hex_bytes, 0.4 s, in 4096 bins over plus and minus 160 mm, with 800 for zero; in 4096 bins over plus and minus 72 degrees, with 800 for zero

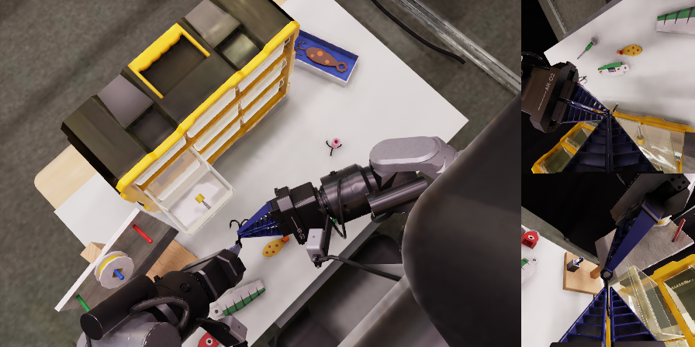R -31 834 56, -90 17 -40, -38 -75 54, 7. L -42 815 27, 46 79 42, -75 59 -29, 3. Camera 1016, 0 98 19, 100 0 0

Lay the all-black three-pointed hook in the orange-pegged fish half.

7F27EF7F9800800800FFF7F47F87FB80380580AD3A
